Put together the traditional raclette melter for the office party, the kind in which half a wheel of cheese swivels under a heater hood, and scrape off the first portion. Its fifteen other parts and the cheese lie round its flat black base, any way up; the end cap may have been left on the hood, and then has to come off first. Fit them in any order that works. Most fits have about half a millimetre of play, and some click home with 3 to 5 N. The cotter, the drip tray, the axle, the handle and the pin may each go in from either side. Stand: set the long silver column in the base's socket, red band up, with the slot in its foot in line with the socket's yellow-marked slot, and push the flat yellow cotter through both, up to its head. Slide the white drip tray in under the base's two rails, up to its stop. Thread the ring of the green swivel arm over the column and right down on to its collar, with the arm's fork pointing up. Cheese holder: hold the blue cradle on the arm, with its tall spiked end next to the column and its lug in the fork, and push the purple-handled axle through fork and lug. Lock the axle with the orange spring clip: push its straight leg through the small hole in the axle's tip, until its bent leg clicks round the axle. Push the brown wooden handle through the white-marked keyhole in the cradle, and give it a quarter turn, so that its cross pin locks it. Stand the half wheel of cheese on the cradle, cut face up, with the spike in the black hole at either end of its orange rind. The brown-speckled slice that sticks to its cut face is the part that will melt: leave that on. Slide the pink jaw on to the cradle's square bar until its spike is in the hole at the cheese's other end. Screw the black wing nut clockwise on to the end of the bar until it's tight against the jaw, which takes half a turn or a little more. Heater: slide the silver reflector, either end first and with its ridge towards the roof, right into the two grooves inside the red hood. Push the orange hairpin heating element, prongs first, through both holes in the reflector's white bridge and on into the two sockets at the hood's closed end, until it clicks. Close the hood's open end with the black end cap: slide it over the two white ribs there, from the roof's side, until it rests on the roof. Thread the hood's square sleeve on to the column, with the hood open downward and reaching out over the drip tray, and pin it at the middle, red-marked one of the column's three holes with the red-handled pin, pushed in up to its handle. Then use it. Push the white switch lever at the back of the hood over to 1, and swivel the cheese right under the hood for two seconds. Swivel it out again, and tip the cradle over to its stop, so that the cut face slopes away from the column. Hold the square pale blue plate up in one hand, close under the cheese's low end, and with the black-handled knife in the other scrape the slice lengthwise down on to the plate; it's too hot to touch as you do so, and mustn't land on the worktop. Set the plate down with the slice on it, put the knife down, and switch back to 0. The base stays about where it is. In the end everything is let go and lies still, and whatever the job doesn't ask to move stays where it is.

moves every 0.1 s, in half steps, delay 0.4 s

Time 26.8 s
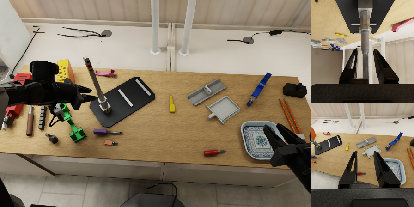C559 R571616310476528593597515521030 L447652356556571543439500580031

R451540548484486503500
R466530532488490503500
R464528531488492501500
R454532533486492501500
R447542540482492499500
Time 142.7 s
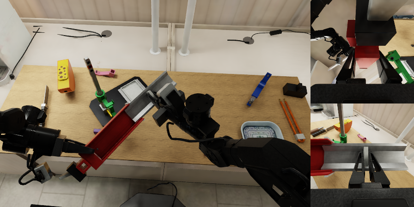C559 R497631342433520572570485570008 L458639301592539495467583544038

R485506487
R483506485
R481504481
R479506479
R476506478498494500493
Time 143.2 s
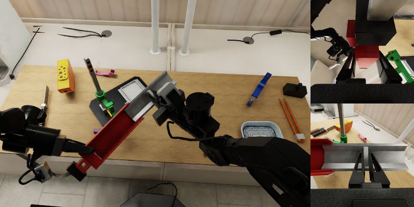C559 R497631342433520571570485570008 L458639301592539495467584544038

R474506476498492500493
R472506474498492500492
R470506474500492500492
R468506472500492500492
R500500500500500500492
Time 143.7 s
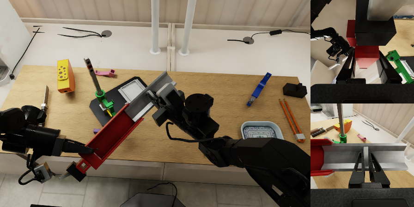C559 R497631342434520572571485569008 L458639301592539495467584544038

hold
R496504496
R496506496
R496504496
R498504500
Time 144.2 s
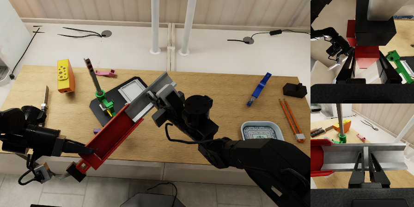C559 R497632342435519573572485568008 L458639301592539495467583544038

R498504506500496498492
R499504508498494498492
R501502508498494500492
R500504506
R502504504
R502502504
R504502504
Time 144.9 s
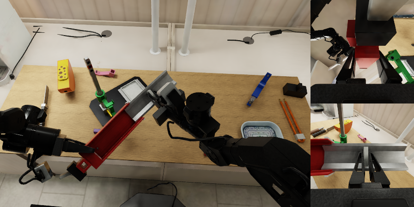C559 R497631343432520571569486571008 L459639301592539495467583544038

R504504504
R504502504
R504502504
R502502504
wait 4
R504500504
R509498509
R511498511
R511496511
R511498511
R511498511
R511498513
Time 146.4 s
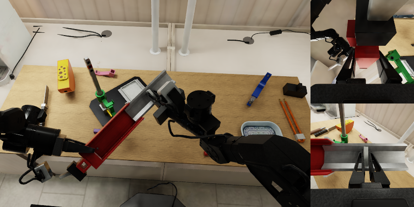C559 R498631344431520570568486572008 L458639301592539495467583544038

R513496513
R513496513
R513496513
R511496511
R509496509
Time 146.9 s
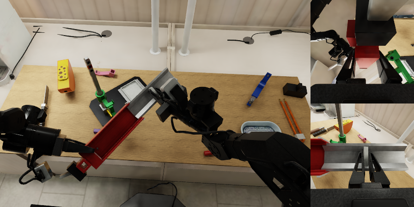C559 R499631346431520569568486572008 L458639301592539495467583544038

R511494511
R511494511
R511494511
R502496500
R495496492
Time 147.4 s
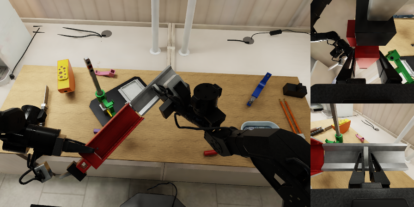C559 R501631348431520570568486572008 L458639301592539495467583544038

R495496490
R496496494
R498496496
R498494498
R500494498
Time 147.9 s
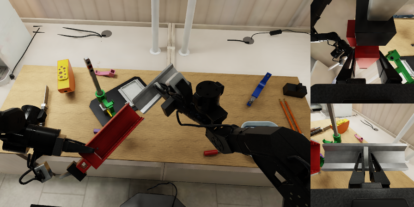C559 R502631349432521570569485571008 L458639301592539495467583544038

R500496498
R500494498
R500494498
R500496498
hold
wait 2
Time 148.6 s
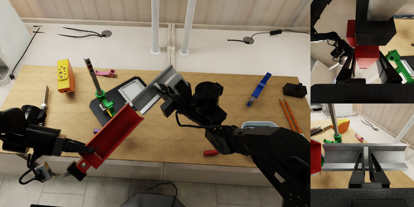C559 R502631349431520570569485571008 L458639301592539495467583544038

hold
R498500502500498500493
R496504504498496500493
R496508502496496500493
R494510500496496500493
R492508497
R491508493
R493506492
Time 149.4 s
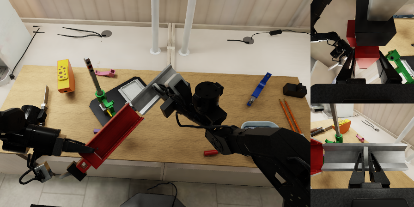C559 R501630348430520569567486573008 L458639301592539495467583544038

R496506496
R498506500
R498504502
R500504502
R500506500
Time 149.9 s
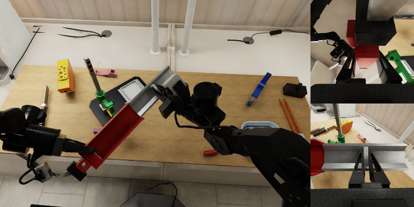C559 R500631347429521568566486574008 L458639301592539495467583544038

R500506500
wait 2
R498502496
R494502494
R491502493
R493502492
R491502491
R487504487
R487504485
R483504483
R500500500500500500493
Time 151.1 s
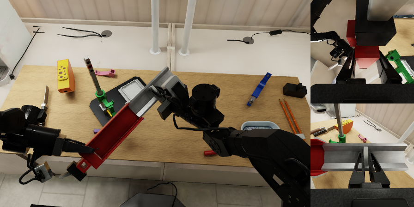C559 R499631346430520568567487573008 L458639301592539495467583544038

R500500500
hold
hold
hold
R500498502
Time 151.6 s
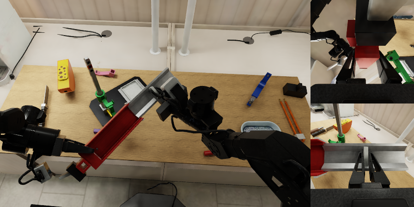C559 R499632346431520569568487572008 L458639301592539495466584543038

R504496506
R506498506
R506498506
R504500504
hold
hold
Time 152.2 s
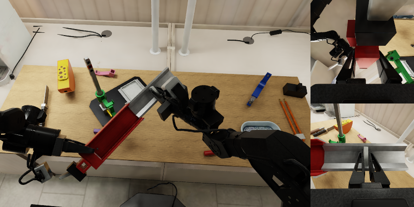C559 R499631346430520569568487572008 L458639301592539495467584544038

hold
R507500508
R509502511
R509502511
R509502509
R511500511
R511496509
R511496511
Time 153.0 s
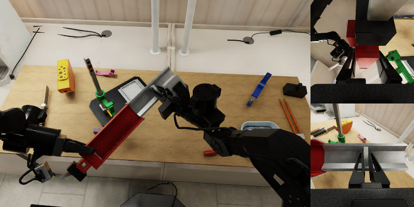C559 R500631347430520569568487573008 L459639301592539495467583545038

R509498511
R509498511
R502500502
R495498492
R493500490
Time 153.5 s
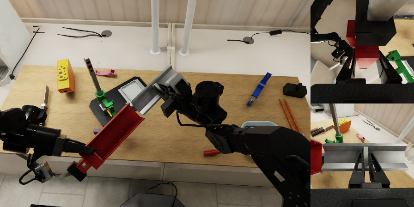C559 R502631349430521568568487573008 L459639301592539495467583545038

R496500494
R498498496
hold
hold
R500496500
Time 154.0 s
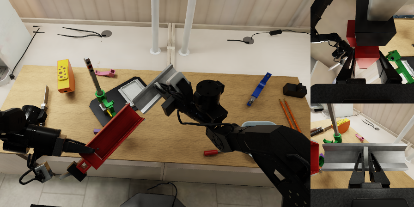C559 R502632349430521569568487572008 L459639301592539495467583545038

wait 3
R500494498
R500492496502496498493
R495496492
R493504490
R489506489
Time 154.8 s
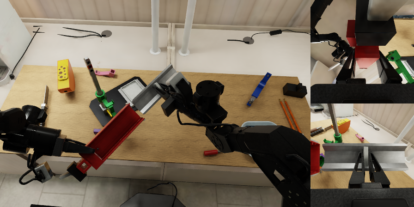C559 R502631349431521569568487572008 L459639301592539495467583544038

R491504491498498500493
R496500494
R500500500
hold
hold
